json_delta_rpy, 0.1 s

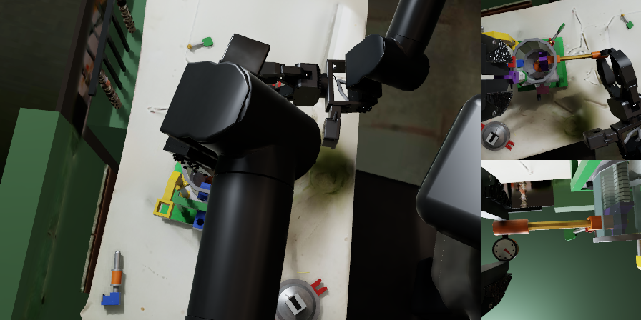R 423 -226 187, 97 24 -2, 4 -5 100, 52. L 388 -23 357, -1 -15 -99, -99 13 -1, 5. Camera 304 198 1105, 8 -29 -96, -97 -26 0

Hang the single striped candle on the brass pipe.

{"right": {"grip": 0.46}, "left": {"position": {"x": 5.2, "y": -1.9, "z": -4.3}, "rotation": {"roll": 0.1, "pitch": 0.4, "yaw": 1.0}, "grip": 0.00}}
